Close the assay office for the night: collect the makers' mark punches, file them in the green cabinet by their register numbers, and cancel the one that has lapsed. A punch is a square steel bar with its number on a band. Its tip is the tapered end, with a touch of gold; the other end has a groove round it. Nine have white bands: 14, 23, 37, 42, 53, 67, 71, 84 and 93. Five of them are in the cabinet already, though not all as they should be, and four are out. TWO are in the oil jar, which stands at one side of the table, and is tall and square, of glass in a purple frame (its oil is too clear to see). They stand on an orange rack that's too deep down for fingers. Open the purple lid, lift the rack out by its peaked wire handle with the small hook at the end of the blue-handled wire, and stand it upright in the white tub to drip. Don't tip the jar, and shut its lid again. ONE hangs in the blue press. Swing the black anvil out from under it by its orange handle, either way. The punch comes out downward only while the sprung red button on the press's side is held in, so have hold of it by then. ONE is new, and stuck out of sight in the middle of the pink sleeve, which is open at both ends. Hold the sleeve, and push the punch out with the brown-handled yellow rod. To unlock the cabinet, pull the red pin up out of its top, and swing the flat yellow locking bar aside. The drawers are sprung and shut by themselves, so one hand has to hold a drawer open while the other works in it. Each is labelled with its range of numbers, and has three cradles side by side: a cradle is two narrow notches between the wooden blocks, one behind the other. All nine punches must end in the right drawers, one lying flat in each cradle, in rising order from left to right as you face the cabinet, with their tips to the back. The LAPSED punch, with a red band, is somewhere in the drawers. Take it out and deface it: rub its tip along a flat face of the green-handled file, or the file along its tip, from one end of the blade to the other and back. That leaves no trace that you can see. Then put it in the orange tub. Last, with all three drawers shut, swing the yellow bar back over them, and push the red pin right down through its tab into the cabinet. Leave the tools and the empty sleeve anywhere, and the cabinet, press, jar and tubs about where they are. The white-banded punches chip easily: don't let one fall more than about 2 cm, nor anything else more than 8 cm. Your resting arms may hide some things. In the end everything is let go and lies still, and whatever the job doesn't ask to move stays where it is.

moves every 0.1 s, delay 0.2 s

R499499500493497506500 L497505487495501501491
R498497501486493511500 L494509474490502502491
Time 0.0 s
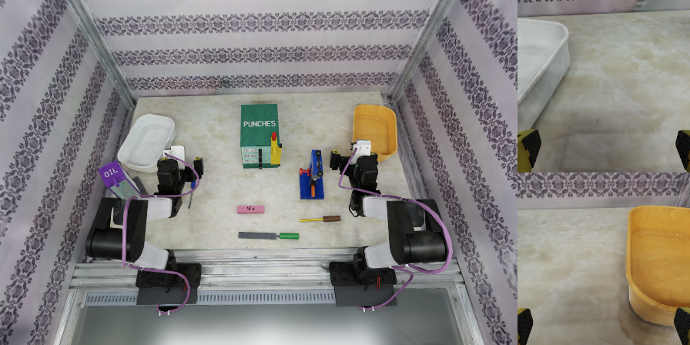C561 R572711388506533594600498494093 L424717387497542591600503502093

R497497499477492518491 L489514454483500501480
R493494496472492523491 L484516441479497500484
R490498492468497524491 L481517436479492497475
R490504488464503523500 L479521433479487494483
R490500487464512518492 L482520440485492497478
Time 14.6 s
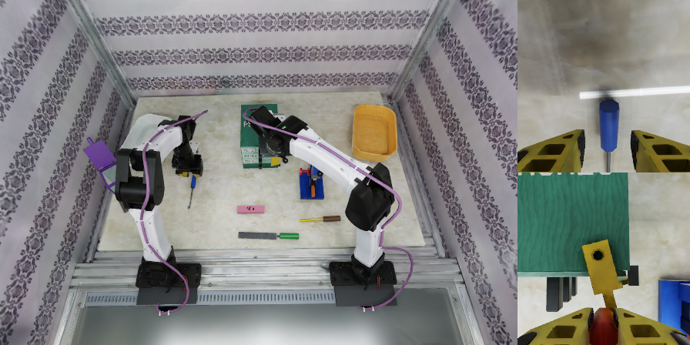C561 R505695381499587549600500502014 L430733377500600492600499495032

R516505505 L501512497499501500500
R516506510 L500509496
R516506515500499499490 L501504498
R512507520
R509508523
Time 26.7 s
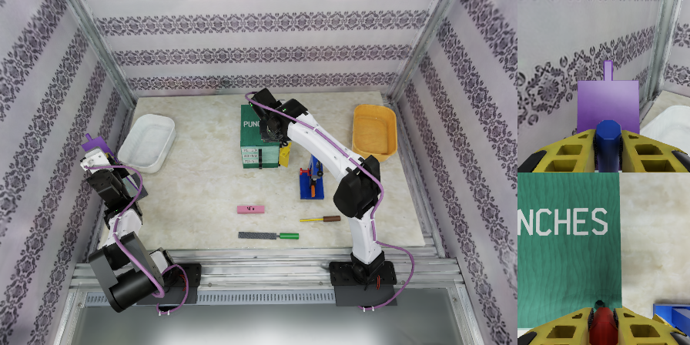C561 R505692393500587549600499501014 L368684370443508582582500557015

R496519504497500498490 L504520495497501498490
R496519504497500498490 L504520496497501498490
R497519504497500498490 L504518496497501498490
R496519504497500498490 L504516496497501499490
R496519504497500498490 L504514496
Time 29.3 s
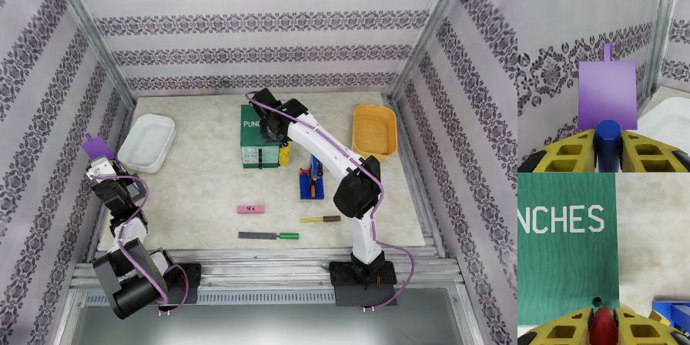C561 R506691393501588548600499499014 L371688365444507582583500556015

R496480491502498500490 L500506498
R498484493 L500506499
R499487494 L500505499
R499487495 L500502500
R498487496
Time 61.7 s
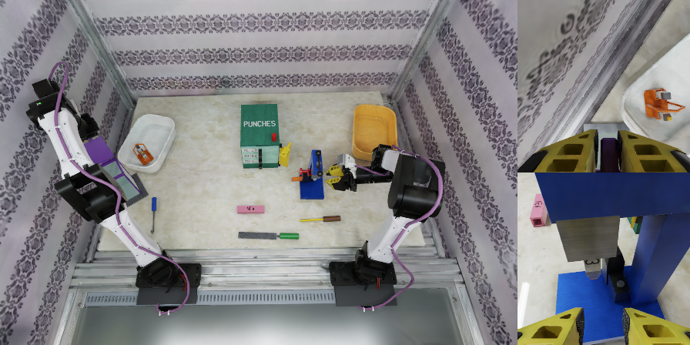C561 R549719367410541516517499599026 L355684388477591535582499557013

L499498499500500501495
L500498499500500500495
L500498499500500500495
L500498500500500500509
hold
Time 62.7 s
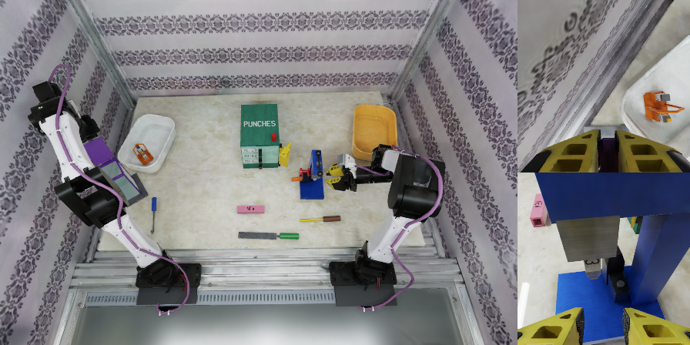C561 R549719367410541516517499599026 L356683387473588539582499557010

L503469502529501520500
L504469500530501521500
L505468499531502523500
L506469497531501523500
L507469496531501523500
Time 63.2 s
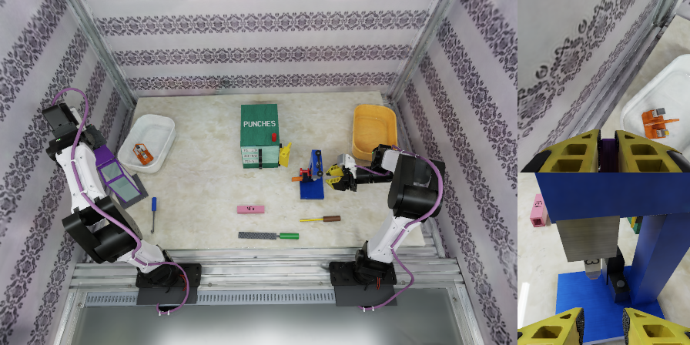C561 R549719367410541516517499599026 L360678381459568561583500556010

L508470494531501523500
L509471493532501523500
L510471491532501524500
L511471490533501524500
L511474490532501523500
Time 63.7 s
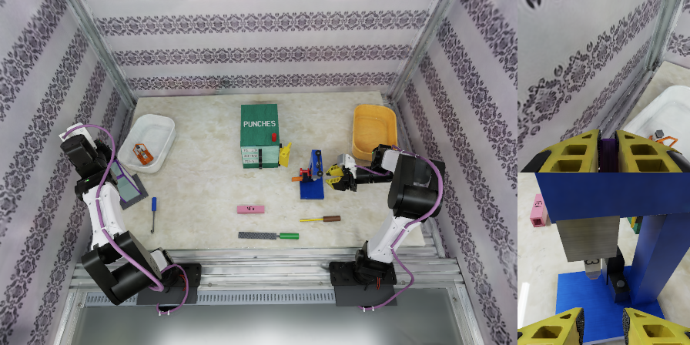C561 R549719367410541516517499599026 L365676374448537577583500556010

L511475489531500523500
L512478488530500522500
L513481486529500522500
L513491485522501516500
L513501485514501511500
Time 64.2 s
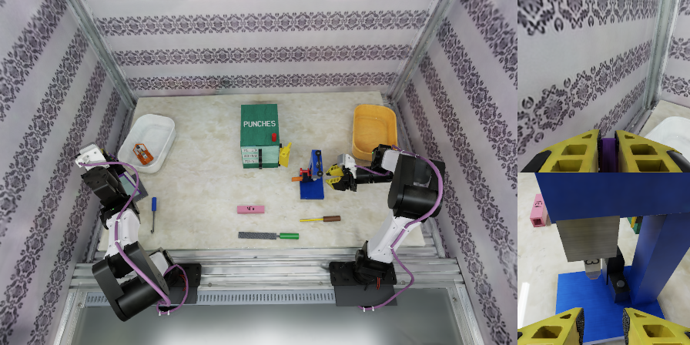C561 R549719367410541516517499599026 L368677369443502582582500557010

L513519485501501501500
L513537486490500493500
L513547486483500489500
L512557486479500486500
L510562488478501485500
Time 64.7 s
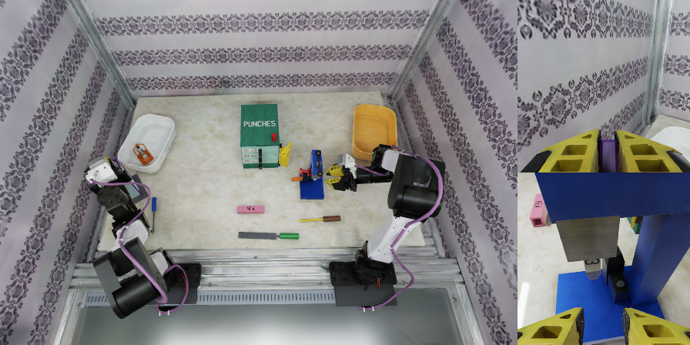C561 R549719367410541516517499599026 L372680363444490582582500557010

L509565490477501485500
L507561493479501486500
L504558494481500487500
L503554496483500489500
L503551496485500490500
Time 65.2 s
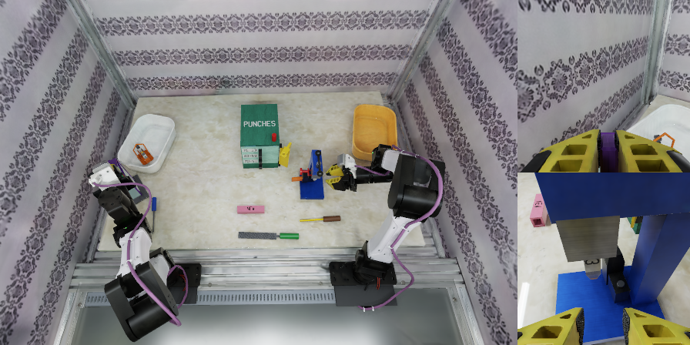C561 R549719367410541516517499599026 L374684360443500582582500557010

L503550496485500490500
L504548496485500490500
L504548496485500490500
L504549496485500490500
L504547496486500490500
L503540496487500492500
L502529498490500494500
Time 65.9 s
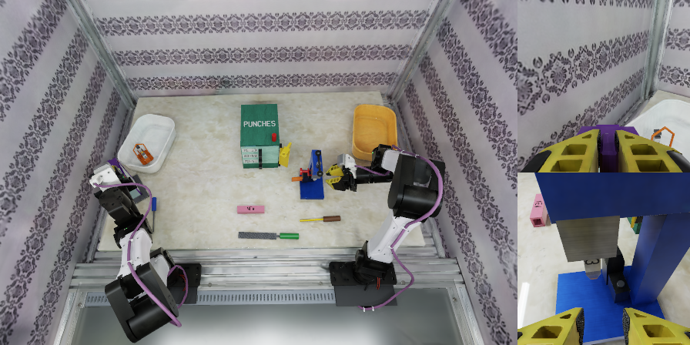C561 R549719367410541516517499599026 L375687360443504582582500557010

L501515499495501497500
L501505500
L500504500
L500495501500500500490
L500486502501500501491
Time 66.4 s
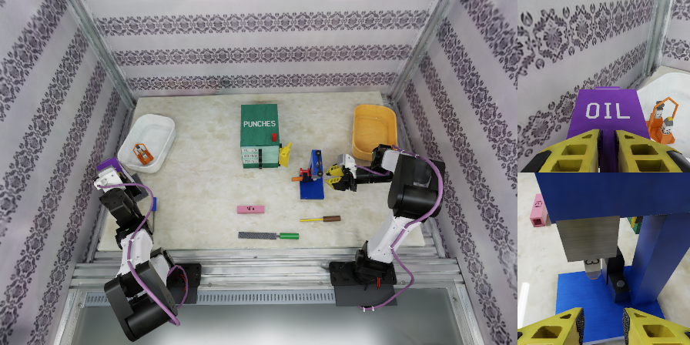C561 R549719367410541516517499599026 L375695359444515581582500557010

L500486502501500501517
L500489502500500500517
L500489503501501501514
L500487503502501502500
L500487503503501502500
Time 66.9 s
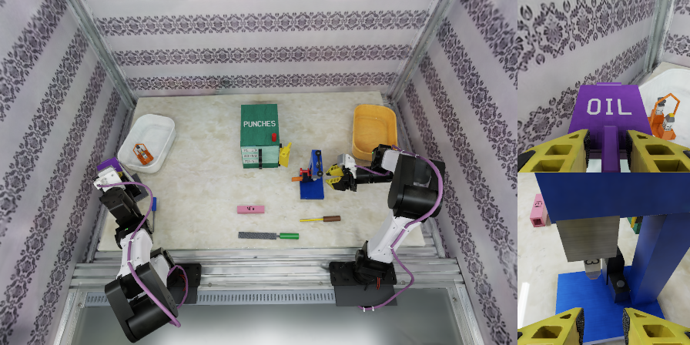C561 R549719367410541516517499599026 L375696359443518580582500558025

L500487503503501502500
L504494497500501501500
L508502490498501501500
L514505482495501501500
L517506477493501501500
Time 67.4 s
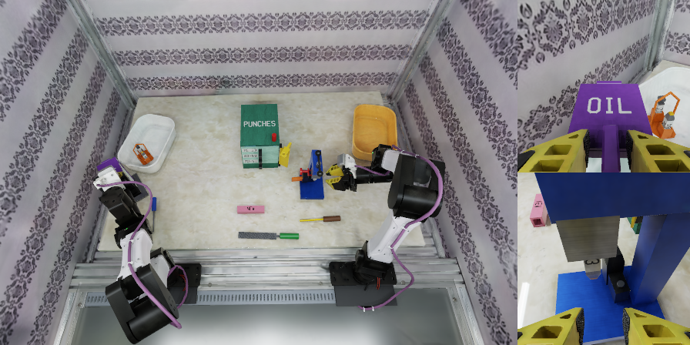C561 R549719367410541516517499599026 L376697358444520580582500558025

L521501478485500504500
L523498482477499506500
L523493494469499504500
L518486503466498502500
L511486515469497499500
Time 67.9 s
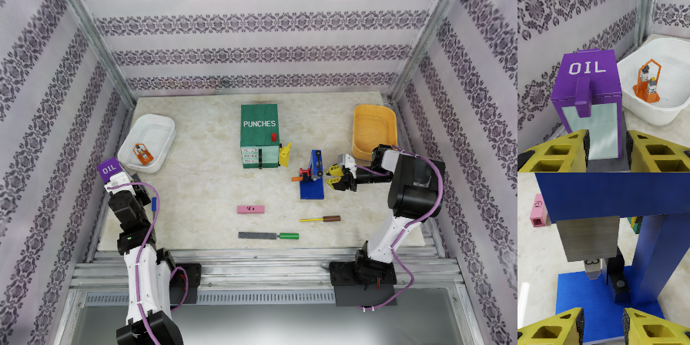C561 R549719367410541516517499599026 L387698352449534579586508551025

L508491523474495495500
L503495531481492492500
L501494538488490491500
L497498543491488490500
L495501545492488489500
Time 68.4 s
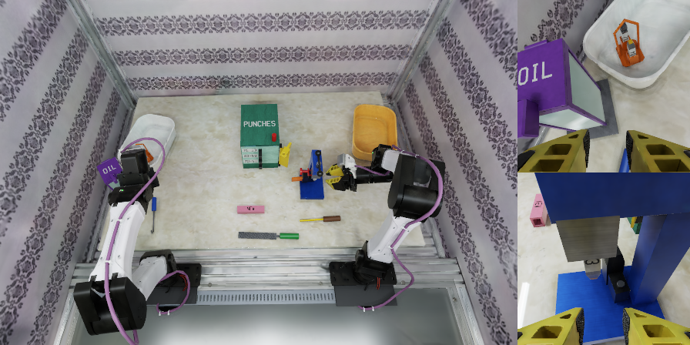C561 R549719367410541516517499599026 L394697362455568558588523541025

L492508546491485488500
L490515545491484487500
L486522545492481486500
L481526543493478484500
L478529543496482479500
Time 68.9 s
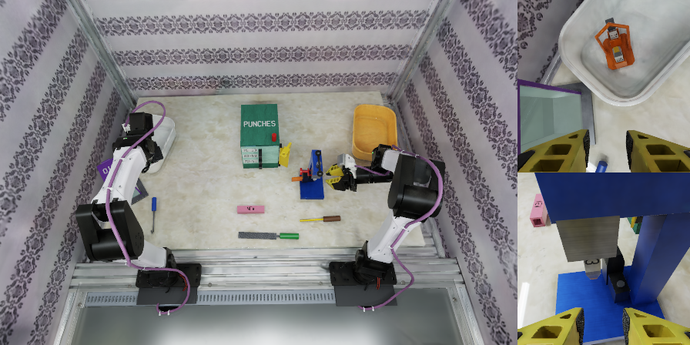C561 R549719367410541516517499599026 L394702380459584536585520549025

L478530543498487473500
L476520533502492479500
L475510526504495487500
L485502516504498493500
L492499513504499497500
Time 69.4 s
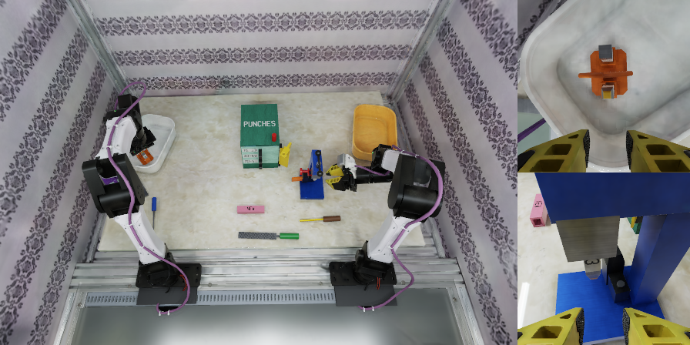C561 R549719367410541516517499599026 L385713395475594522577505564025

L495500511504500498500
L495502509503500499500
L494502509
L493502509
L493501508503499501500
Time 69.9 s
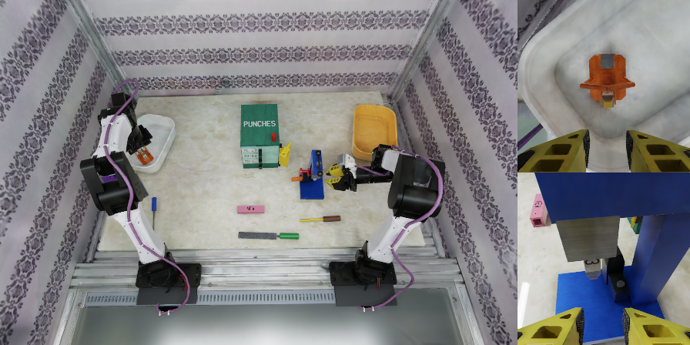C561 R549719367410541516517499599026 L383713396479595522576501565025

L494500507503500501500
L496498508503500501500
L497498507503500501500
L498498506503501501500
L499499503
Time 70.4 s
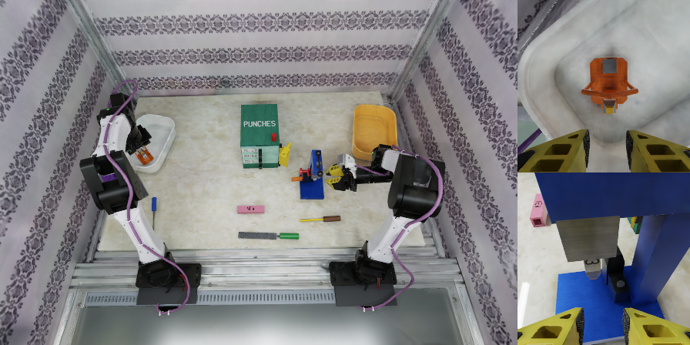C561 R549719367410541516517499599026 L382714397480595523575501566025

hold
hold
L501501498
L501501498
L501501497
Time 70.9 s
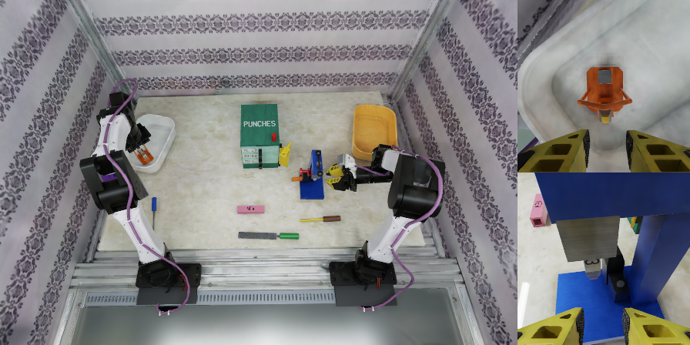C561 R549719367410541516517499599026 L382713399479594525576500565025

L501501497
L501501497
L501501497
L501500498
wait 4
L496507501501497502500
L492516503503495504500
L491521506504494505500
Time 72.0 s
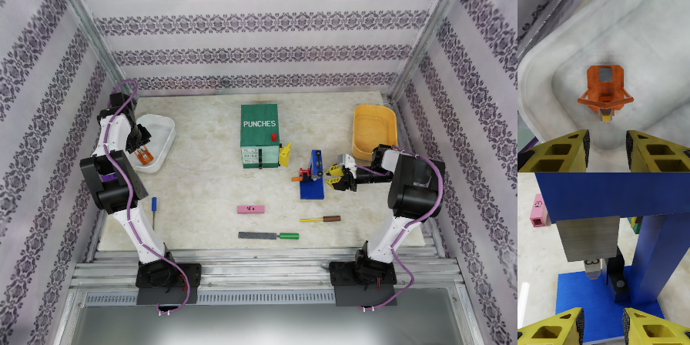C561 R549719367410541516517499599026 L382714398479595525576500565025

L490520510506494505500
L490515512506495505500
L492515509505496504500
L493517506502496504500
L494519503501497503500
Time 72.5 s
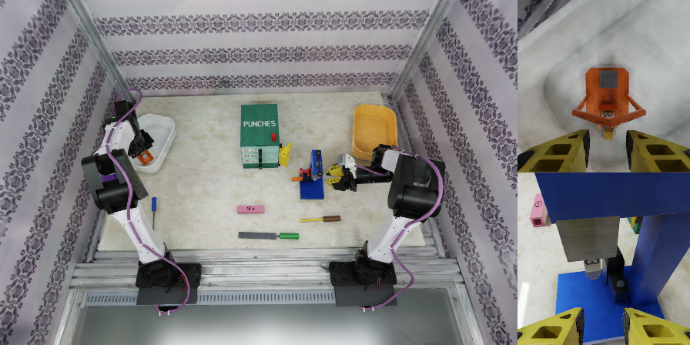C561 R549719367410541516517499599026 L381721399477594527575499566025

L498517502499499501500
L501518499496501499500
L501515499496501499500
L501513500497500499500
L501511500
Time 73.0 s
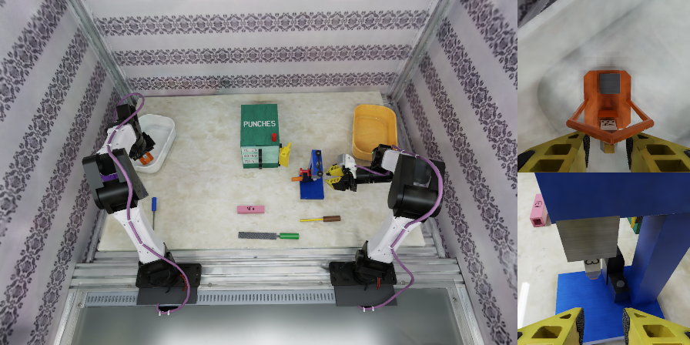C561 R549719367410541516517499599026 L381725399477593528575499567025

L500510500
L500510500
L500510500
L500509500
L500505501
hold
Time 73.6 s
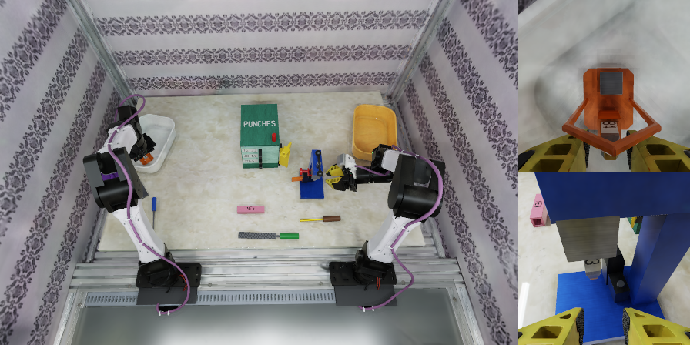C561 R549719367410541516517499599026 L381727398477594526575500567025

L500498502
L500498502
L500498502
L500498502
L500498502
L500498502
L500498502
L500498502
L500498502
L500498502
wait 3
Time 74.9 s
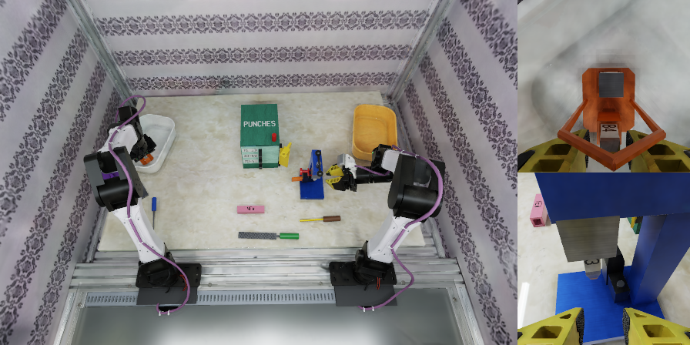C561 R549719367410541516517499599026 L381728399477594525575500567025

hold
L500500499500500500495
L500501499500500500495
L500500499500500500495
L500500499500500500495
L501501500500500500495
L500501499500500500495
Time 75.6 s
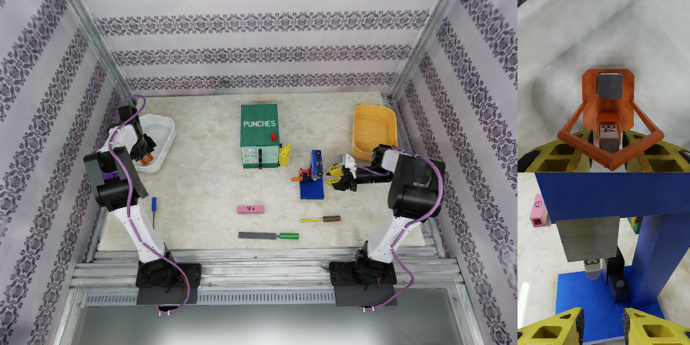C561 R549719367410541516517499599026 L381728399477594525575500567019

L500500499500500500495
L500500499500500500495
L501500500500500500495
L500501500500500500495
L500500499500500500495
